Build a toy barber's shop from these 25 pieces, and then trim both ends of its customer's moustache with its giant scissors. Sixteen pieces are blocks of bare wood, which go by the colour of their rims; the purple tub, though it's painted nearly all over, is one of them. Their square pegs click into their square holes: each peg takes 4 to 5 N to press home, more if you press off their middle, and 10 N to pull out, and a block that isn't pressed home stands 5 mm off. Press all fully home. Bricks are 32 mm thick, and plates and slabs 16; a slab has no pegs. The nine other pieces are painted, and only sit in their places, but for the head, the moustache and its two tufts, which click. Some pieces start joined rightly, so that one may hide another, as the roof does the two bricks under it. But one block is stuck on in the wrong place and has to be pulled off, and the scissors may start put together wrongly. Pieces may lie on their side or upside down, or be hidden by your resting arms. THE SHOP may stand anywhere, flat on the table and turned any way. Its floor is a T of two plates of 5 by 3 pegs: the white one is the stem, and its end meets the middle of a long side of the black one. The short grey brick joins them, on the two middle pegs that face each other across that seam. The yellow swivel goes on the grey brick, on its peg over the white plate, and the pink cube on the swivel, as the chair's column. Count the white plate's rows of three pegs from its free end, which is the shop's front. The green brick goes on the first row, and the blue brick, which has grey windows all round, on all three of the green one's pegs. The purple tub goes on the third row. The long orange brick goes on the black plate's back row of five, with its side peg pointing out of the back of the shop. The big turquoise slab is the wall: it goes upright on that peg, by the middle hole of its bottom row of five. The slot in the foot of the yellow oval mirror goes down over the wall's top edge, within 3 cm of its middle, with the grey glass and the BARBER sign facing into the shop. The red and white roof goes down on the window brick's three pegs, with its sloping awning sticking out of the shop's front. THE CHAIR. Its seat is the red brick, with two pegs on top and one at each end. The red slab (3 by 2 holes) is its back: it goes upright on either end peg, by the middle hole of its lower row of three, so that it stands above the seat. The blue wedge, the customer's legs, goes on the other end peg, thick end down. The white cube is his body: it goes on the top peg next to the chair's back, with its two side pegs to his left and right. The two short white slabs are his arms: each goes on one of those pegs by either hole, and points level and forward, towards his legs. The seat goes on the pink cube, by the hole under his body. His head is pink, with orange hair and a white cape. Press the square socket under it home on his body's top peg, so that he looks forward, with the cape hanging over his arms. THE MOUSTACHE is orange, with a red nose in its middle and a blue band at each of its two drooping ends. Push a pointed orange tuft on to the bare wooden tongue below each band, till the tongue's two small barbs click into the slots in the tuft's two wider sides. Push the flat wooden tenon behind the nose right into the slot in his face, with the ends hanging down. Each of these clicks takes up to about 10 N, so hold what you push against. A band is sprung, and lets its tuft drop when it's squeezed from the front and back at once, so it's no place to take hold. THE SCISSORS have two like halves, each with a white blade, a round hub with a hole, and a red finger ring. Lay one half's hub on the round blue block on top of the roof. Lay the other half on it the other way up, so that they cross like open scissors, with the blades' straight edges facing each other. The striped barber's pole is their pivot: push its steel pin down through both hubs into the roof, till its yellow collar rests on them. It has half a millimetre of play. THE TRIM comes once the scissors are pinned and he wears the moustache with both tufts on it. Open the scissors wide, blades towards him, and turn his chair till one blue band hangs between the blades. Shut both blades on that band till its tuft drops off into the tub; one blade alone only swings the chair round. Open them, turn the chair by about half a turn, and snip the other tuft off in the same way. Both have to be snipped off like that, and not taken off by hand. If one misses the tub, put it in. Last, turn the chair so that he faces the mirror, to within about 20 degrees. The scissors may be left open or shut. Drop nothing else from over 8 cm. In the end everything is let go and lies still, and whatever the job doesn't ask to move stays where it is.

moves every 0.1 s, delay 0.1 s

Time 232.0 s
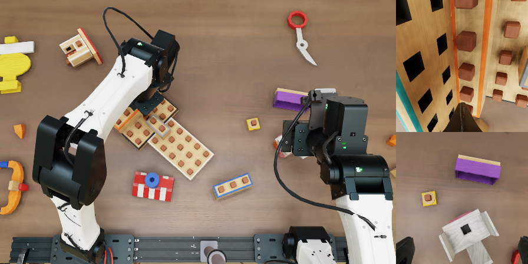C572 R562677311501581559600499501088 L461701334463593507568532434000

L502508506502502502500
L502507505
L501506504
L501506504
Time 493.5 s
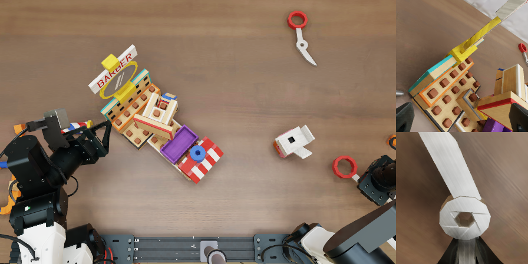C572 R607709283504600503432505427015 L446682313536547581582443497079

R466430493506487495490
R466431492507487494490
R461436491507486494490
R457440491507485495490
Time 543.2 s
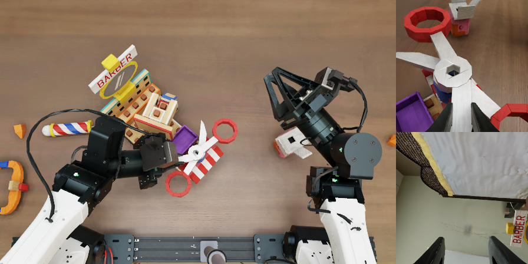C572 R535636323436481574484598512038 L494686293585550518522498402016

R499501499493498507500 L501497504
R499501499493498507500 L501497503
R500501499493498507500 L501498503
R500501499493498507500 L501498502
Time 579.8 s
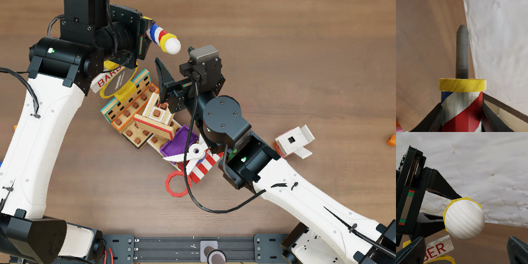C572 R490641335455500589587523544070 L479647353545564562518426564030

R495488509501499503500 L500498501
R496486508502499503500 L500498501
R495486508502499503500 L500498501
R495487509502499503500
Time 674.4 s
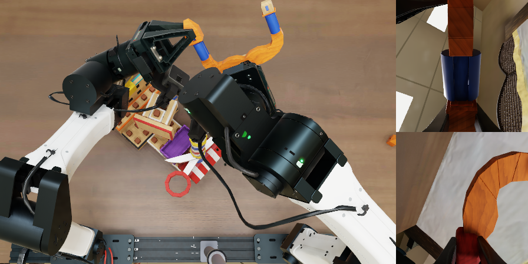C572 R523624319511553584455427551019 L501615331588455513513550585019

R484436519528510541490 L526539472503517517490
R484429520531510545490 L527542477496518516490
R484429520531510545490 L527543477496518517490
R484429520531510544490 L527542477497518517490
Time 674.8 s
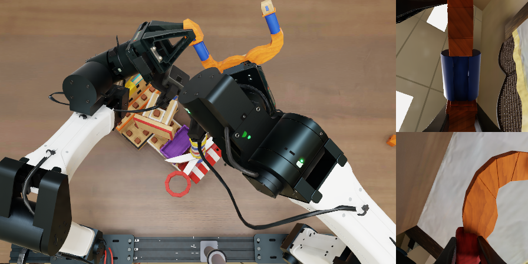C572 R523624319511553584456426552019 L501615331588454513513550585019

R484430520530510544490 L527542477497518517490
R484429519530510544490 L527542477497518517490
R484429519530510543490 L527542477497518517490
R484429520530510543490 L527542477497518517490
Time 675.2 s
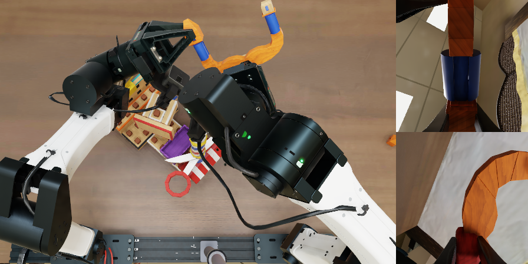C572 R523624319511553584457426552019 L501615331588454513513550585019

R484429520530510543490 L527542477497518517490
R484429519530510543490 L527542477497518517490
R484429519530510543490 L527542477497517517490
R484430520530510543490 L527542477497517517490
R484430520530510543490 L527542477497518517490
R484429519530510543490 L527542477497518517490
R484429520530510543490 L527542477497518517490
R500500500500500500490 L500500500500500500490
hold
L501501499
L502502499
R499498501 L502502499500501501514
R499498501 L502502499500501501514
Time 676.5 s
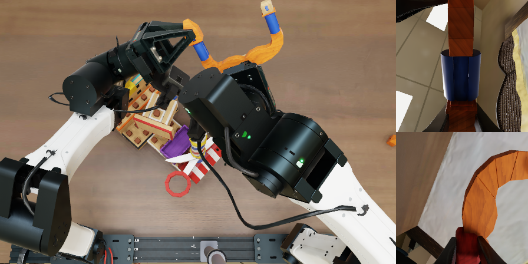C572 R523624319511553584457426552019 L501615331588454513513550585019

L502502499500501501512
R503503498 L497499503
R505505496497500496490 L487504508494493497500
R506506496497500496490 L479509510489489496500
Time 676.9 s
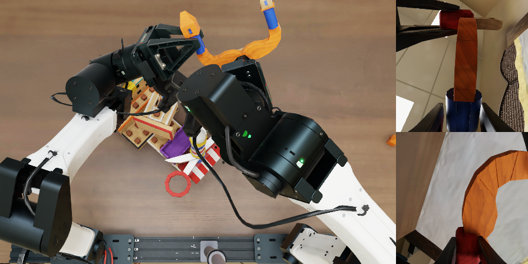C572 R521622320508550586461422549019 L503617328590457509515551585031

R506506496497500496490 L472513510484485493500
R506506496497500496490 L469512510481483491500
R506506495497500496490 L465514512479480490500
R506506495497500496490 L463516514478479490500
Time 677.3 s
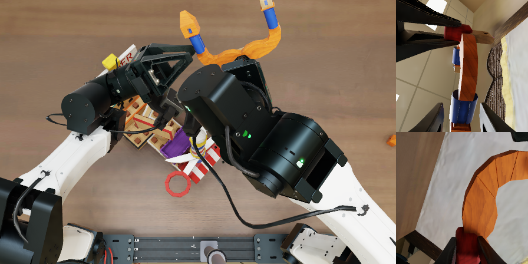C572 R521622320508550586461422549019 L499623324588458521511562578031

R515517495493503498490 L462519515477478490500
R525527494489507500490 L461521516477478490500
R534537495485510503490 L461523516476478490500
R537541494483512507490 L460524516475478489500
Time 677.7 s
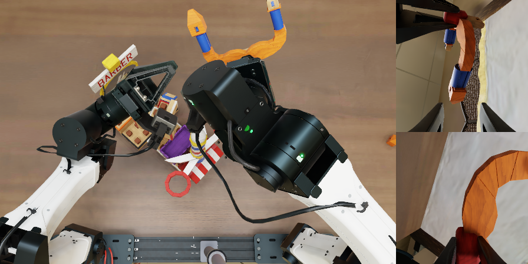C572 R525625322512553584465423553019 L491629322581459542504575566031

R535540497485513512490 L460526516475478489500
R531538500487513516490 L460527515475478490500
R529539500486512516490 L460529515475478490500
R527538499487512516490 L461529514475479491500
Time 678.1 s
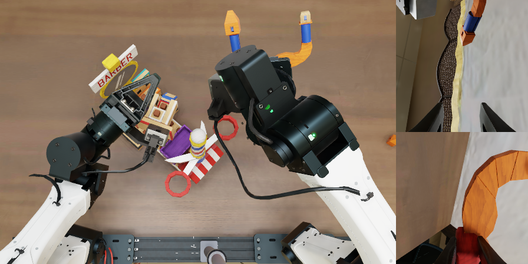C572 R537636324520564575483427566019 L483636320571464561500586551031

R518530496489507513490 L467525515479482492500
R515531496488507512490 L468525515479483493500
R516533497487507512490 L468528514479483493500
R517534497487507511490 L469526512481483493500
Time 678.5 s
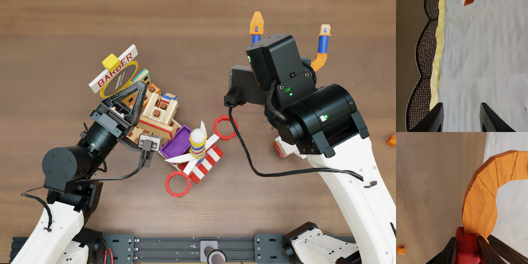C572 R546645326520572566501432574019 L477642319561472574500594535031

R519539497485508511490 L468527509480483493500
R519540497485509512490 L466529509479482493500
R515535497486507511490 L470526508481484494500
R517537497486507511490 L469522507482483493500
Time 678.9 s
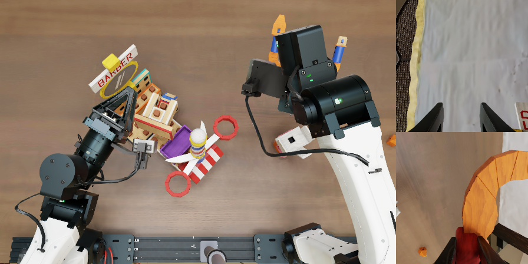C572 R555653328520580557518440578019 L471647318551482584501598521031

R517538496485508513490 L467519507482483492500
R515535495486507511490 L470514506484484493500
R516537495485508512490 L469515505484483493500
R516538495485508514490 L468517504482483493500
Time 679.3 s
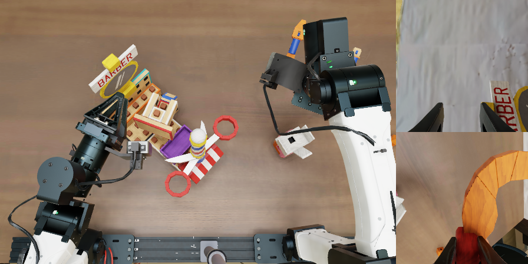C572 R563661330519586548532449580019 L466653318542493591503600506032

R512534494487506513490 L470511503486484493500
R517536491485508513490 L468512501485484493500
R516537489483509515490 L467514500484483492500
R510531488485507513490 L472509501487485493500
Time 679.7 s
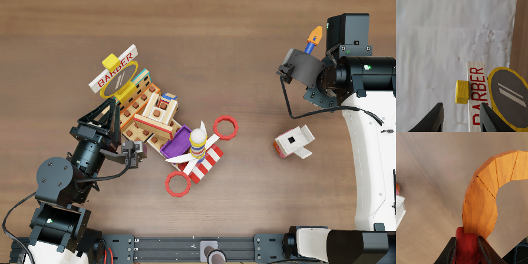C572 R572669331516591538546459579019 L460659317532506595507599492032

R513532488483509515490 L472512500486485493500
R513530487483509516490 L470514499484484493500
R507524487485507515490 L472508499488485494500
R510526487485509515490 L472508498487485494500
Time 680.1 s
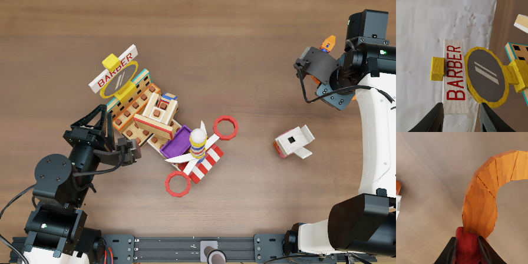C572 R580678333510596527559472576019 L454665315523520595513596477032

R509527488485509516490 L472512498486484494500
R506523490487507515490 L473508499488485494500
R510527490485509516490 L475508498489486494500
R510528489485510517490 L475509498488486494500
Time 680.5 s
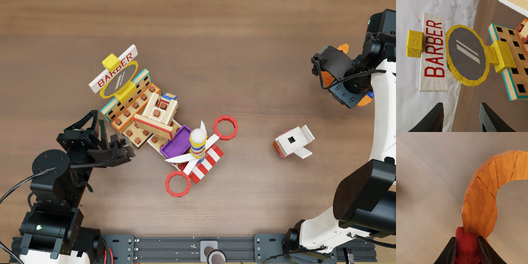C572 R588685334504598519569484571019 L449670314515532593519592465032

R506522490487508515490 L478504498491488495500
R508525488485509516490 L479503499492488495500
R508526489485510517490 L479503499492488495500
R503521489487509517490 L481500500494489496500
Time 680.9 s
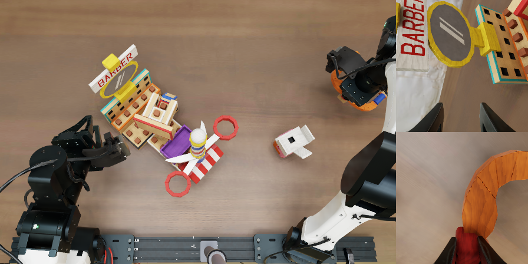C572 R597693336498599512577494563019 L445675312509542590525587457032

R504525486485510517490 L482498501495490496500
R501522484485509518490 L484496501496491497500
R497517487487507516490 L485494502497492497500
R493518483488506515490 L489492503499494498500
